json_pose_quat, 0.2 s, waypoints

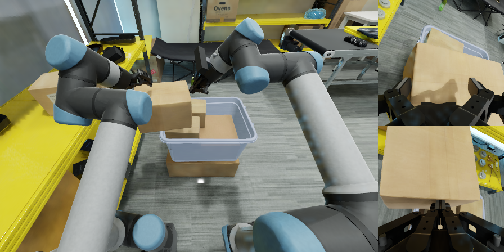R 431 78 887, 26 55 -79, 92 11 38, 1. L 402 284 905, 63 -27 -73, 15 -88 45, 85. Camera -120 77 1240, 69 3 -72, 2 -100 -2
{"right": {"position": [0.431, 0.078, 0.887], "rotation": [0.075, -0.588, -0.742, -0.313], "gripper": 0.001}, "left": {"position": [0.402, 0.284, 0.905], "rotation": [0.195, 0.919, 0.149, 0.309], "gripper": 0.085}}

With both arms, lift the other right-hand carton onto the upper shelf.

{"right": {"position": [0.394, 0.160, 0.925], "rotation": [0.110, -0.561, -0.750, -0.333], "gripper": 0.000}, "left": {"position": [0.359, 0.357, 0.944], "rotation": [0.201, 0.913, 0.164, 0.314]}}
